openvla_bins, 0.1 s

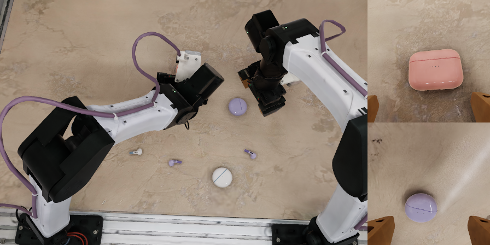R 181 -64 789, -3 35 93, 44 85 -30, 66. L -4 -112 847, -4 -43 90, 99 10 9, 82. Camera 802, 1 -31 -95

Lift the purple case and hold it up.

130 126 129 131 133 130 182 127 123 127 128 132 138 227
